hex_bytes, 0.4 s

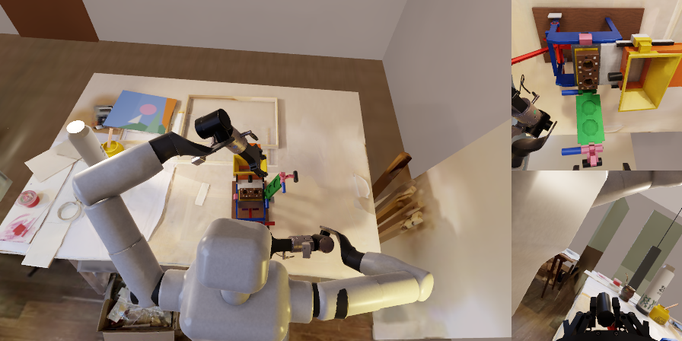R 16 993 384, -96 -24 -14, -1 -50 87, 19. L 44 811 585, 53 84 11, -7 -8 99, 56. Camera 1152, 2 82 57, 100 -3 0

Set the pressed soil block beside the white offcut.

800800800800800800E8AAD679DAF58F7AC980333C
